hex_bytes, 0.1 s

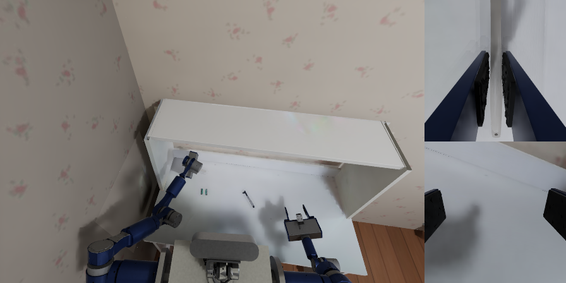R 460 1109 436, 7 38 92, 96 -27 4, 86. L -107 1197 746, 5 91 41, 26 -41 87, 10. Camera 1240, 1 78 63, 100 -1 0

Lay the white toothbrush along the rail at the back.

80080080080080080000081882984A7C1801773FFF
